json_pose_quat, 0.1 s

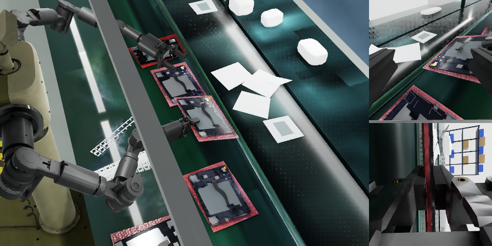R 718 -38 91, 86 43 -25, 27 2 96, 7. L 727 228 205, 66 -69 -28, -73 -68 -6, 78. Base. Head 0 47. Camera 287 -1340 1486, 20 67 -71, 96 -28 0
{"right": {"position": [0.718, -0.038, 0.091], "rotation": [0.295, 0.449, 0.652, 0.535], "gripper": 0.007}, "left": {"position": [0.727, 0.228, 0.205], "rotation": [0.220, 0.726, -0.336, 0.558], "gripper": 0.078}, "base": [0.000, 0.000, 0.000], "head": [0.000, 0.814]}

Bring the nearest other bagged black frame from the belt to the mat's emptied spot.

{"right": {"position": [0.695, -0.024, 0.092], "rotation": [0.276, 0.425, 0.667, 0.546], "gripper": 0.000}}
